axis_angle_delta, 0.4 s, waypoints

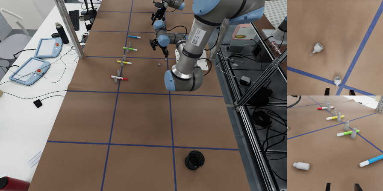R 324 -352 115, 42 59 -69, 83 -55 3, 47. L 230 13 62, -26 -9 -96, 32 -95 0, 40. Camera 383 1114 1006, 2 -57 -82, -100 -3 0

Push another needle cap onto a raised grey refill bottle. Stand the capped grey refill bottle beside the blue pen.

right position: -0.8 -0.6 0.4; rotation: -0.19 0.16 0.97 1.3
left position: 0.0 0.0 0.0; rotation: 0.77 0.11 -0.63 0.1; gripper: 4.0
